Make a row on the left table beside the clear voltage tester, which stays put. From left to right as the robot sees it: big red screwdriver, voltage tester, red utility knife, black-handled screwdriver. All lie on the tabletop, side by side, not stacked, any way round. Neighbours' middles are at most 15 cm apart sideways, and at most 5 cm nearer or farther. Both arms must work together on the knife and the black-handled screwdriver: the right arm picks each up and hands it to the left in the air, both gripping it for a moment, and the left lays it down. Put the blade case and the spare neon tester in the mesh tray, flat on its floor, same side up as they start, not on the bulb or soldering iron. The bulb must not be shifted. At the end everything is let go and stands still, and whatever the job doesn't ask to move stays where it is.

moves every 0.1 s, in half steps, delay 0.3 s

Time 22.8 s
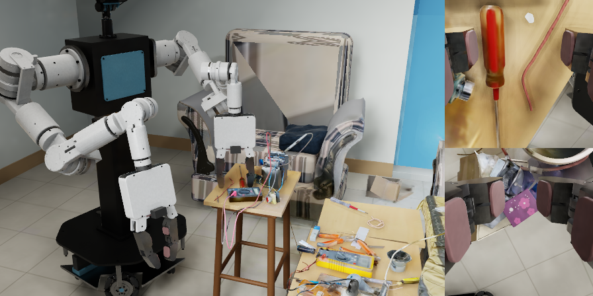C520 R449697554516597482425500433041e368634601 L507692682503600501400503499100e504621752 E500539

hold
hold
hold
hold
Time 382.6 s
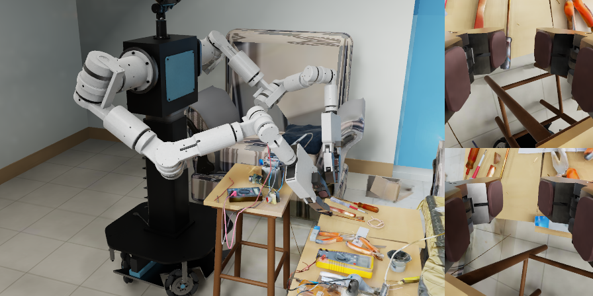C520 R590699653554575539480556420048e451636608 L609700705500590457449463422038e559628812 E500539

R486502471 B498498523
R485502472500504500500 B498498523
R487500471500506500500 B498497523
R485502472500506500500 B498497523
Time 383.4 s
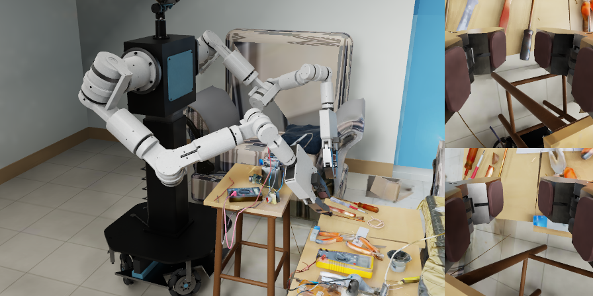C520 R590699653554574539480556420048e452640602 L610700718503590457455463419038e553628821 E500539

R487502471500506500500 B499498523
R486502473500504500500 B498497523
R485500471500506500500 B498497523
R486500471500506500500 B498497523
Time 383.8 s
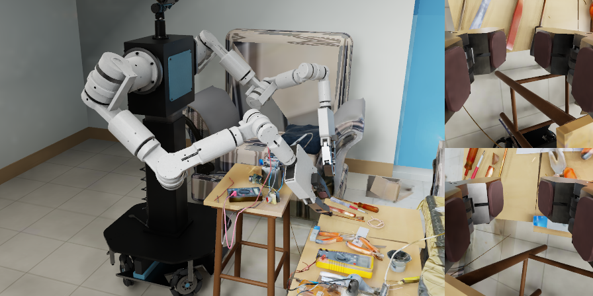C520 R590699654554574539480557420048e453642600 L611700725505590457458463417038e549628826 E500539

R486502471500506500500 B498497523
R484502472e480516496 B498497523
R485502473500504500500e480516496 B498498524
R486500475500506500500 B498498524
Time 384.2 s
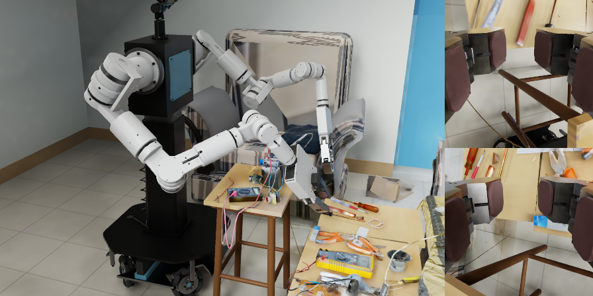C520 R590699654554574539480557420049e454644598 L611700731507590457462463416038e545628830 E500539

R484502474500506500500 B498498523
R485502471500506500500 B498497524
R486502471500506500500 B498497524
R486500473 B498497523
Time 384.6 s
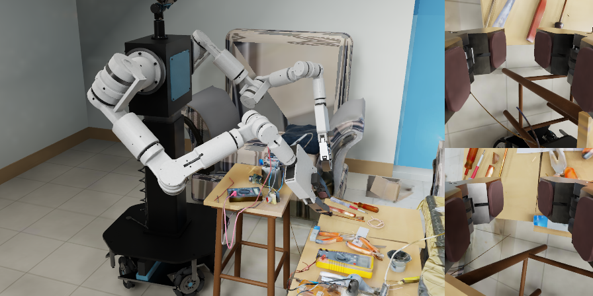C520 R590699654554574539480557420049e455646597 L610700738509590457465463414038e541628834 E500539

R485502473500506500500 B498498523
R487500470500506500500 B498498523
R483502473500504500500 B498498523
R485500471500506500500 B498497524
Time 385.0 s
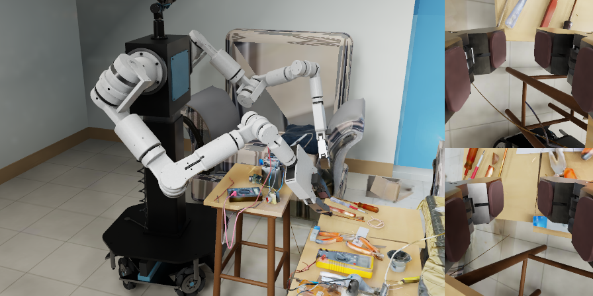C520 R591699654554574539480557420049e456648594 L610700745510590458468463413038e537628838 E500539

R484502473500506500500 B498497524
R486502470500506500500 B498497524
R486502470 B498498524
R485500472500506500500 B498498523
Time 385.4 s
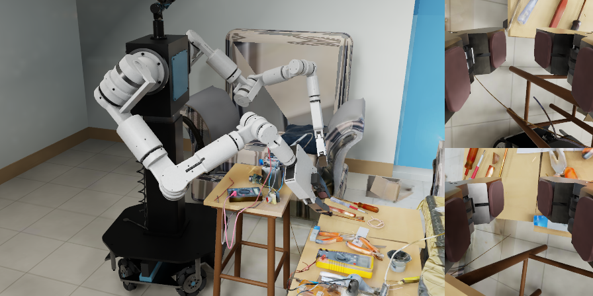C520 R590699654554574539480557420049e457649592 L609700751512590458472463412038e532628841 E500539

R485500472500506500500 B498498523
R485502472500504500500 B498497523
R485502470500506500500 B498497523
R484500472500506500500 B498497524
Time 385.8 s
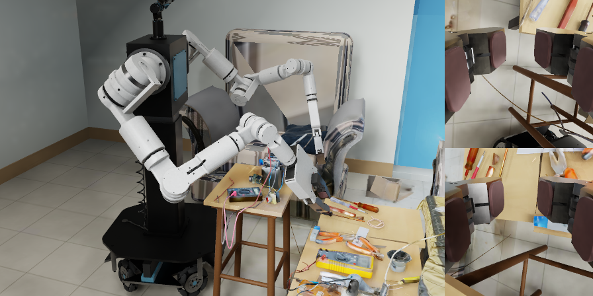C520 R590699654554574539480557420049e458650590 L608700758514590459475463410038e527628845 E500539

R484502472500506500500 B498498524
R486502471 B498498524
R487502471500504500500 B498498524
R487500471500506500500e482510498 B498498523
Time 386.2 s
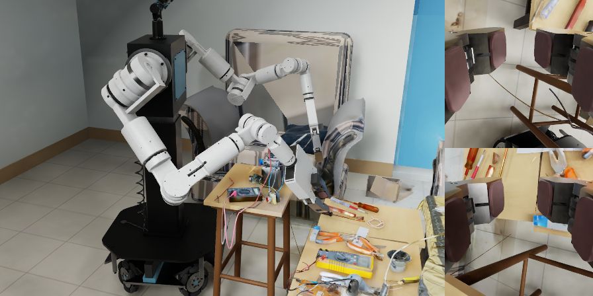C520 R590699654554574539480557420049e459651588 L606700765515590459479463410038e523628848 E500539

R484500473500506500500e480510498 B498498523
R486500473500506500500 B498498523
R486502473500506502500 B498497523
R486502471500506500500 B498497524
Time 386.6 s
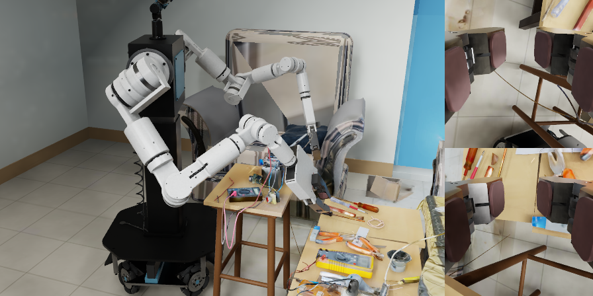C520 R591699653554574539480557420049e460653587 L605700771517590460483463409038e518628851 E500539

R484500471500506500500 B498497524
R483502471 B498498523
R485500472500504500500 B498498523
R487500472500506500500 B498498523
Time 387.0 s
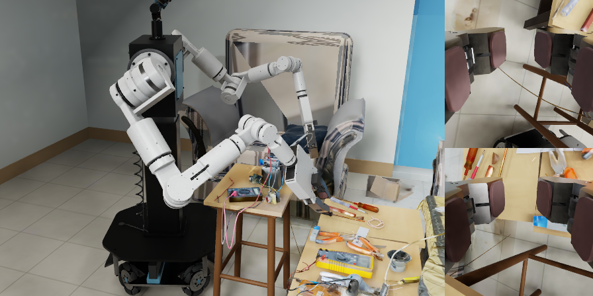C520 R590699654554574539480557420049e461654586 L603700778518590461486463408038e513628854 E500539

R486502472500506500500 B498498523
R486502472500506500500 B498498523
R484502472 B498498524
R485500472500506500500 B498498524
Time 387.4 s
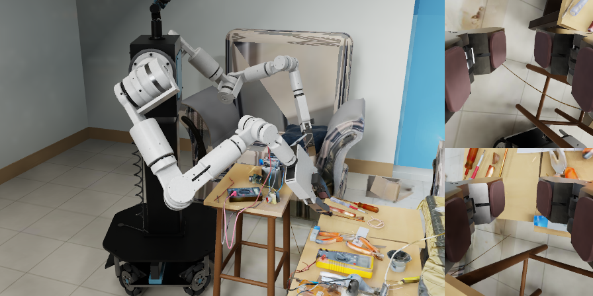C520 R591699654554574539480557420049e462654584 L601700784520590461490463408038e508628857 E500539

R487500470500506500500 B498498524
R485502471500504500500 B497498524
R485502469500506500500 B497497523
R491502483 B498498518
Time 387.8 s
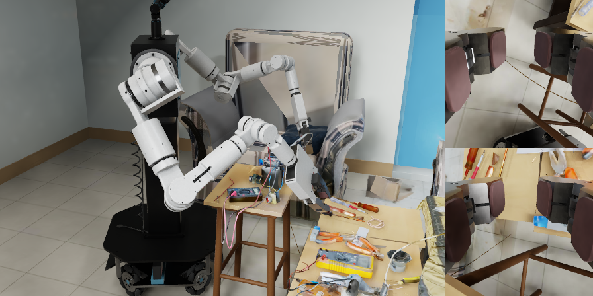C520 R591699654554574539480557420049e463654582 L598700790521590462494463407038e503628860 E500539

R496502496 B498498512
B499499507
hold
hold
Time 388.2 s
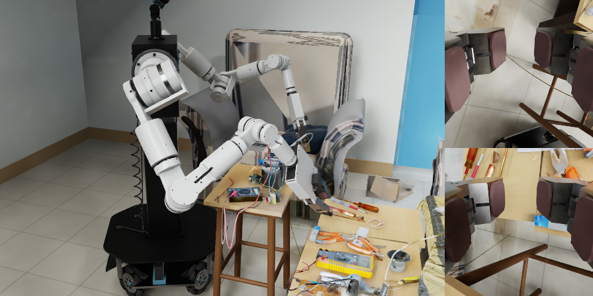C520 R591700655553575540481557420048e465654581 L596700796523590463497463407038e498628861 E500539

hold
hold
hold
hold
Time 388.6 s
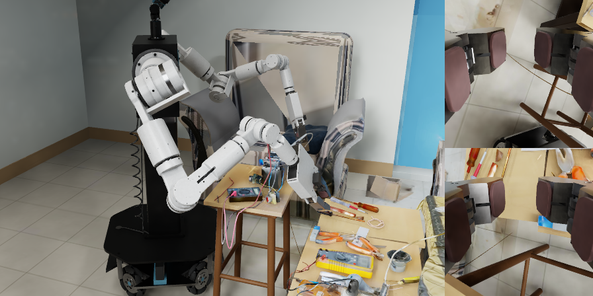C520 R592700657553575540481557420048e466654581 L595700797523590463498463407038e497628862 E500539

hold
hold
hold
hold
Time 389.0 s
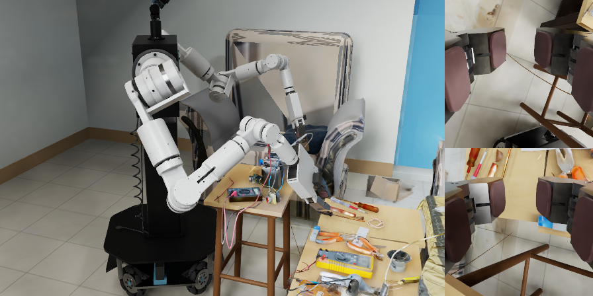C520 R592700657553575540481557420048e466654581 L595700797523590463498463407038e497628862 E500539

R523510490496504504506
R546518480491510509510
R569524472489514513500
R583530467487516515500
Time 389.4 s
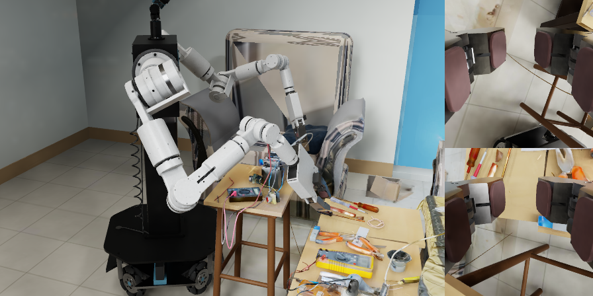C520 R592701655553576538479555419052e470653583 L595700797523590463497463407038e497628862 E500539

R590530464487516515500
R587530466487516515500
R571532472489512511500
R554534483493508505500
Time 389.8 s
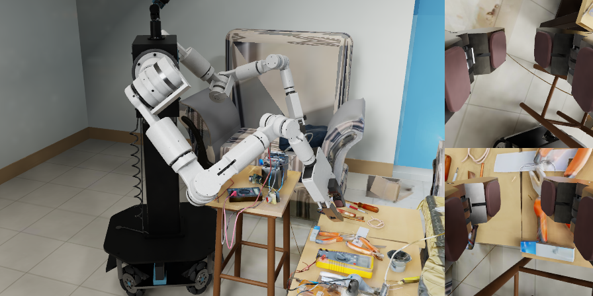C520 R608708647547584525464544418053e485649590 L595700797523590463497463407038e497628862 E500539

R535534489e522496528
R523532492
R510518497
R502506498
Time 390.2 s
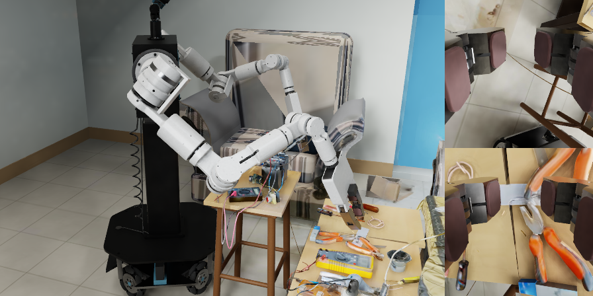C520 R621715643544588517457538418052e498644598 L595700798523590463498463407038e496628862 E500539

hold
hold
hold
hold
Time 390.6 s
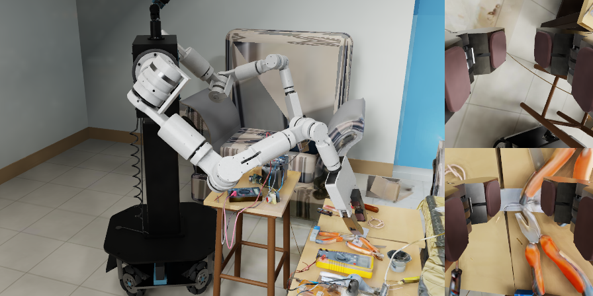C520 R622717643544588517456538418053e498644600 L595700798523590463498463407038e496628862 E500539

hold
hold
hold
hold
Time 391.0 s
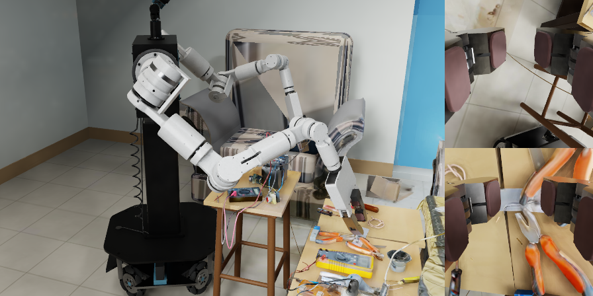C520 R622717643544588517457538418053e498644600 L595700798523590463498463407038e496628862 E500539

hold
hold
hold
hold
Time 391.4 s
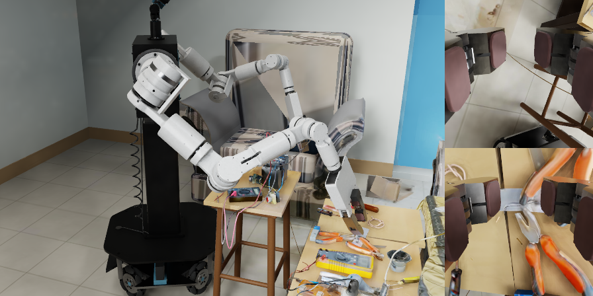C520 R622717643544588517457538418053e498644600 L595700798523590463498463407038e496628862 E500539

hold
hold
hold
hold
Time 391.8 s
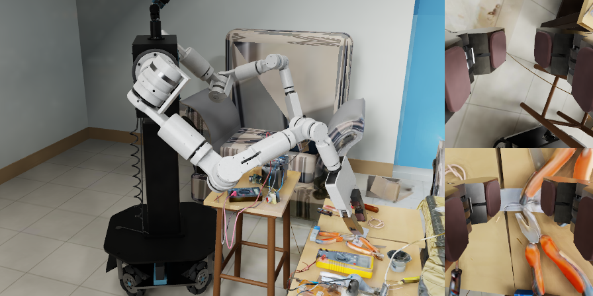C520 R622717643544588517457538418053e498644600 L595700798523590463498463407038e496628862 E500539

hold
hold
hold
hold
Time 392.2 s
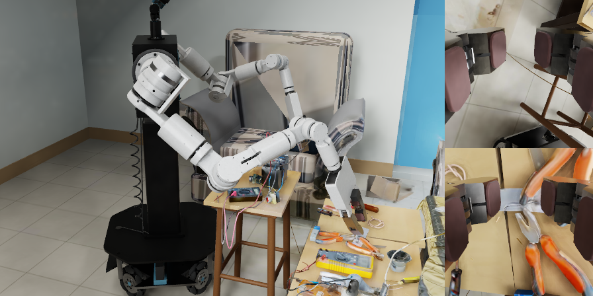C520 R622717643544588517457538418053e498644600 L595700798523590463498463407038e496628862 E500539

hold
hold
hold
hold
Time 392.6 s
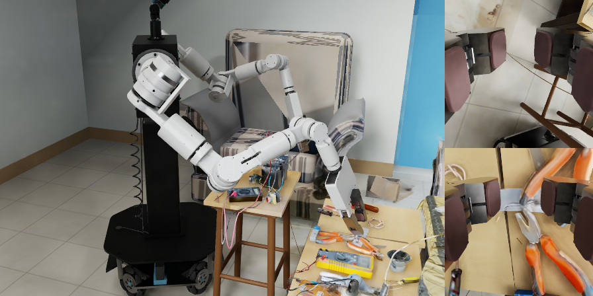C520 R622717643544588517457538418053e498644600 L595700798523590463498463407038e496628862 E500539

hold
hold
hold
hold
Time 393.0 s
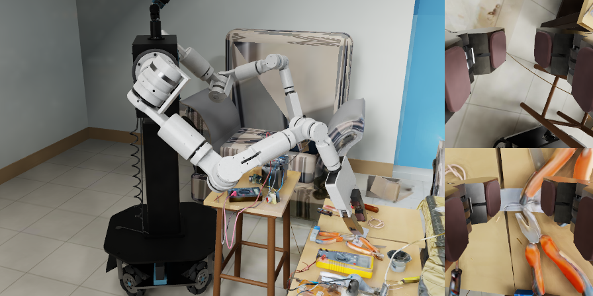C520 R622717643544588517457538418053e498644600 L595700798523590463498463407038e496628862 E500539

hold
hold
hold
hold
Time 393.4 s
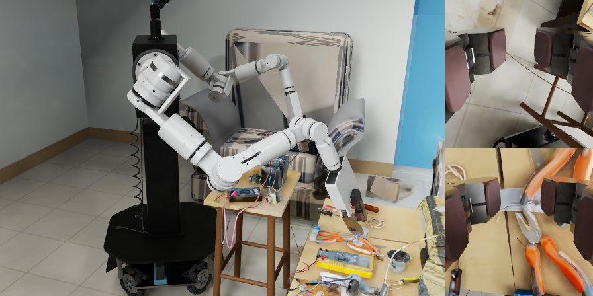C520 R622717643544588517457538418053e498644600 L595700798523590463498463407038e496628862 E500539

hold
hold
hold
hold
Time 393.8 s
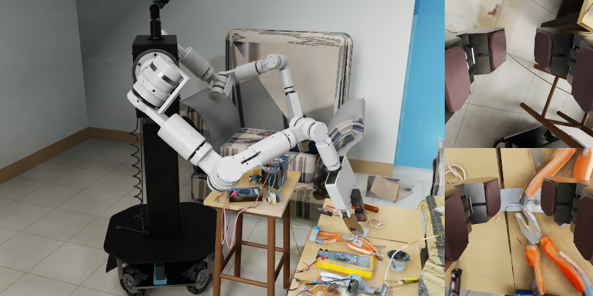C520 R622717643544588517457538418053e498644600 L595700798523590463498463407038e496628862 E500539

hold
hold
hold
hold
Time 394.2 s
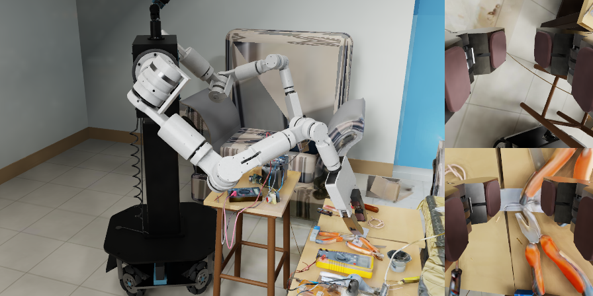C520 R622717643544588517457538418053e498644600 L595700798523590463498463407038e496628862 E500539

hold
hold
hold
hold
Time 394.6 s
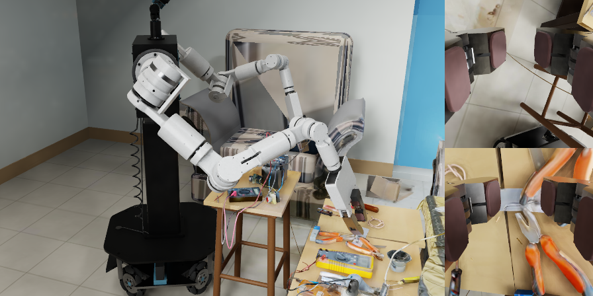C520 R622717643544588517457538418052e498644600 L595700798523590463498463407038e496628862 E500539

hold
hold
hold
hold
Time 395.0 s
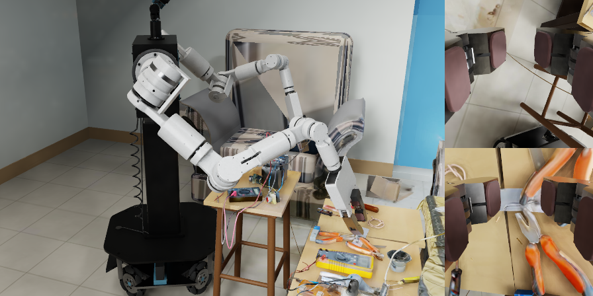C520 R622717643544588517457538418052e498644600 L595700798523590463498463407038e496628862 E500539

hold
hold
hold
hold
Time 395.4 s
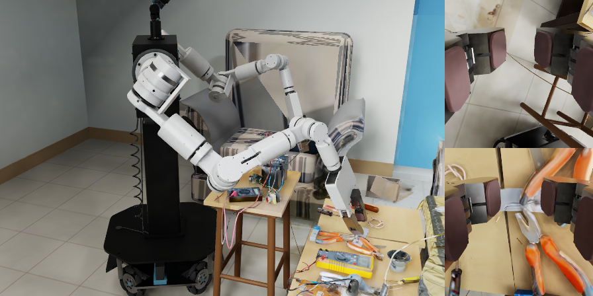C520 R622717643544588517457538418052e498644600 L595700798523590463498463407038e496628862 E500539

hold
hold
hold
hold
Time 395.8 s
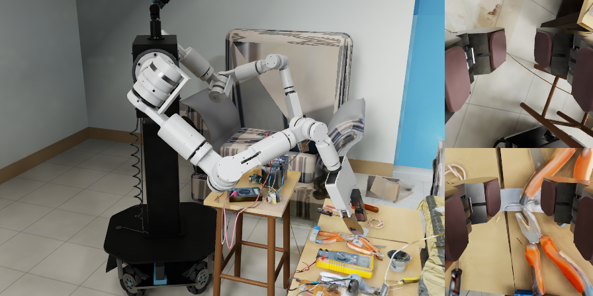C520 R622717643544588517457538418052e498644600 L595700798523590463498463407038e496628862 E500539

hold
hold
hold
hold
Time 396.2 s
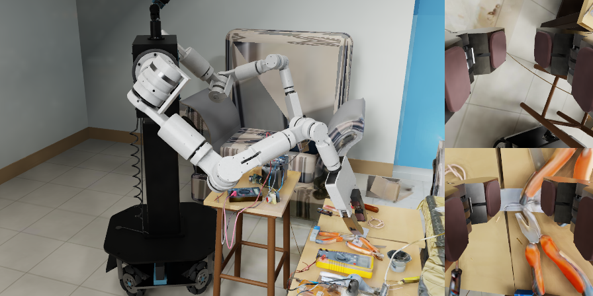C520 R622717643544588517457538418053e498644600 L595700798523590463498463407038e496628862 E500539

hold
hold
hold
hold
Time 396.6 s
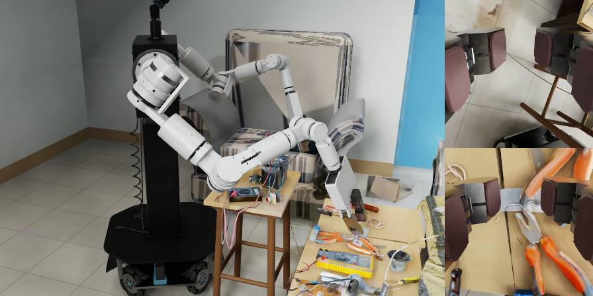C520 R622717643544588517457538418053e498644600 L595700798523590463498463407038e496628862 E500539

hold
hold
hold
hold
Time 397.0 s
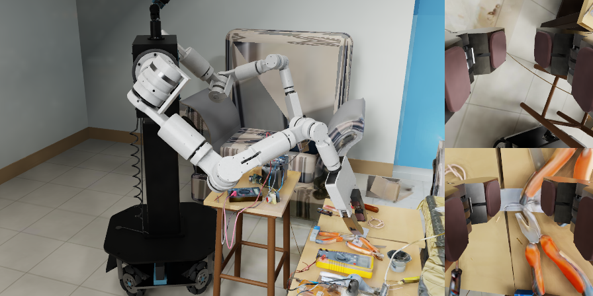C520 R622717643544588517457538418053e498644600 L595700798523590463498463407038e496628862 E500539

hold
hold
hold
hold
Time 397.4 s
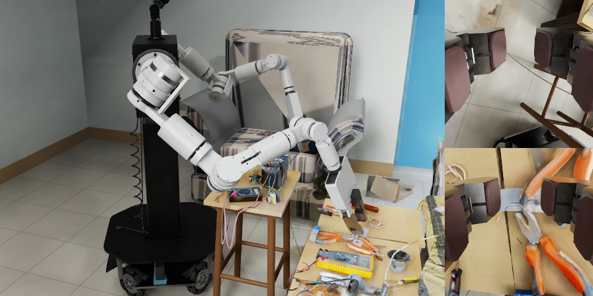C520 R622717643544588517457538418052e498644600 L595700798523590463498463407038e496628862 E500539

hold
hold
hold
hold
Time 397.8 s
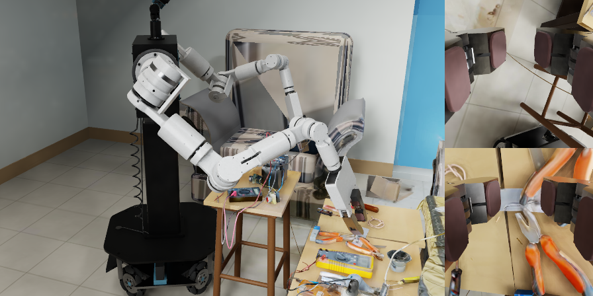C520 R622717643544588517457538418052e498644600 L595700798523590463498463407038e496628862 E500539

hold
hold
hold
hold
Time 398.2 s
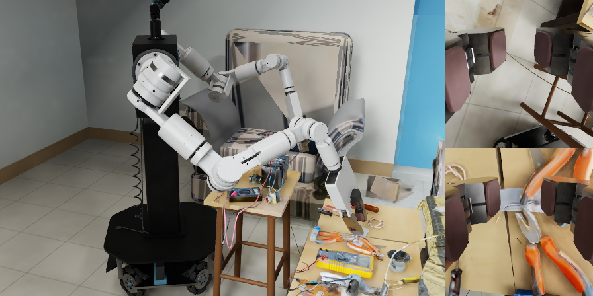C520 R622717643544588517457538418052e498644600 L595700798523590463498463407038e496628862 E500539

hold
hold
hold
hold
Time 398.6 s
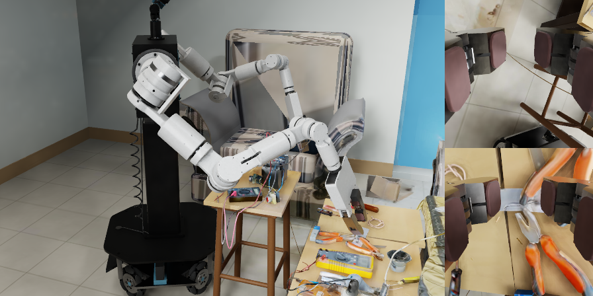C520 R622717643544588517457538418052e498644600 L595700798523590463498463407038e496628862 E500539

R500502502500498502515
R502502502500498500512
R502504502500498500500
R500506502498496500500
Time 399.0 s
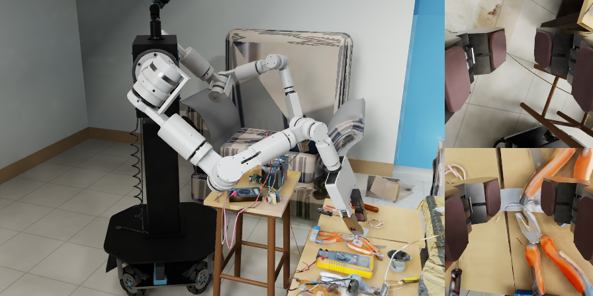C520 R622718643543588517457537418063e499644600 L595700798523590463498463407038e496628862 E500539

R502504504
R502504502500496500500
R502504502
R502504502
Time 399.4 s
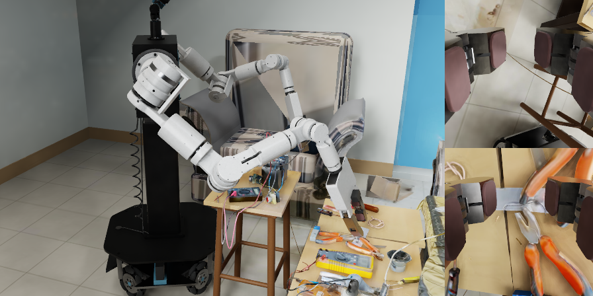C520 R623718643544588518458537417064e499644600 L595700797523590463498463407038e496628862 E500539

R502506504500496500500
R502506502
R500504500
R500504502500498500500
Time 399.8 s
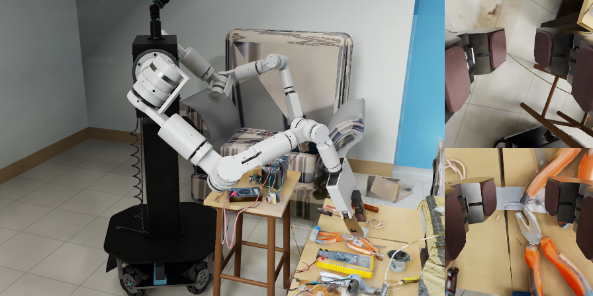C520 R623719644543588519461537416065e499644600 L595700797523590463498463407038e496628862 E500539

R502506502500496500500
R502506502500496502505
R500506502
R502504500
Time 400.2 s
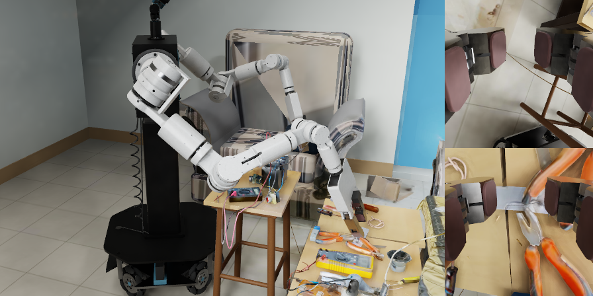C520 R623720645543588520462538415066e499644600 L595700797523590463498463407038e496628862 E500539

R500506502498498500500
R500506502
R500506504500498500500
R500506502
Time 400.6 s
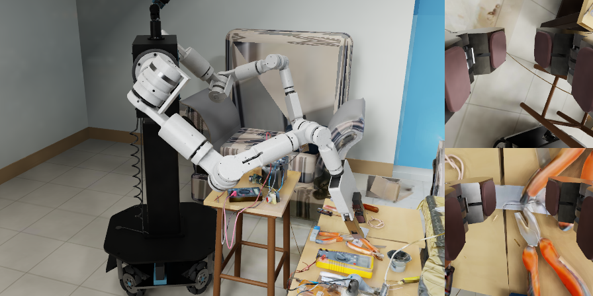C520 R623721645542588520463537415067e499644600 L595700797523590463498463407038e496628862 E500539

R500506500500496500500
hold
R500504500
R500504500
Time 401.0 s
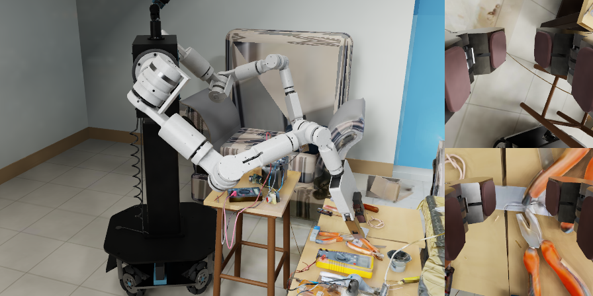C520 R624721645543588520465537414067e499644601 L595700797523590463498463407038e496628862 E500539

R500506500
R500506500
R500506500
R500506500
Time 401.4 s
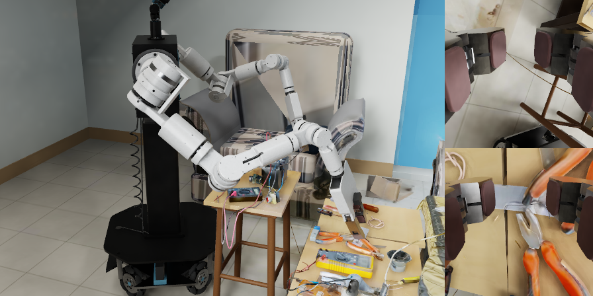C520 R624722645543588521465537414067e499644601 L595700797523590463498463407038e496628862 E500539

R500506500
R498506502
R498506502
R500506500
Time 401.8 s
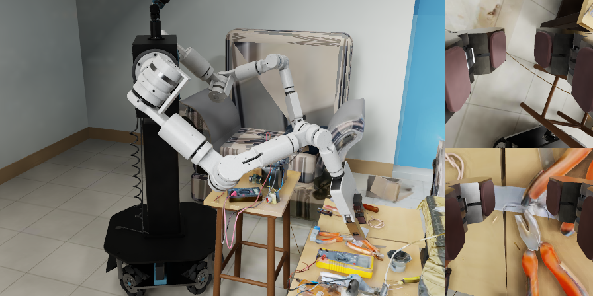C520 R624723645543588521465537414067e499644601 L595700797523590463498463407038e496628862 E500539

R500504500
R498506500
R500506500
R500506500
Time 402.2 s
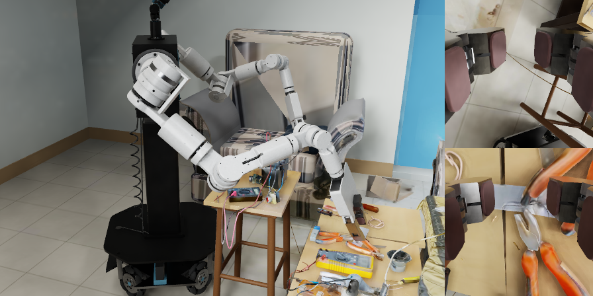C520 R624724645543588521465537414067e499644601 L595700797523590463498463407038e496628862 E500539

R500506500
R500506500
R498506500
R498506500
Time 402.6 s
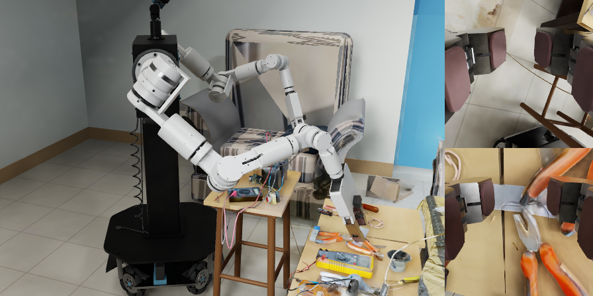C520 R624725645543588521465537414067e499644601 L595700797523590463498463407038e496628862 E500539

R500506500
R500506500
R500504500
R498504498
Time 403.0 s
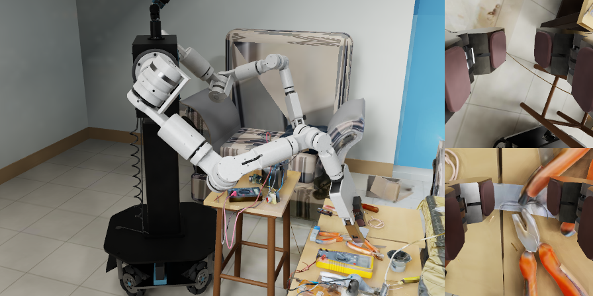C520 R624726645543588521465537414066e499645601 L595700797523590463498463407038e496628862 E500539

R498504498
R496506498
R498504500
R496502498
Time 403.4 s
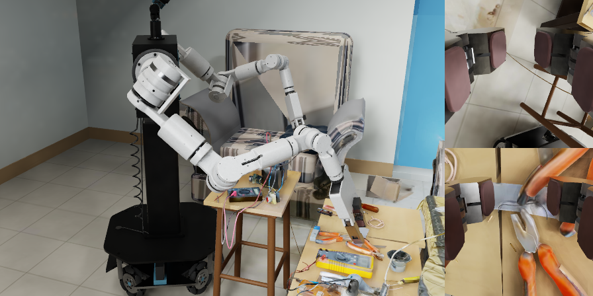C520 R624727645543588521465537414066e498645601 L595700797523590463498463407038e496628862 E500539

R496502496
R496502496
R496502496
R496502496
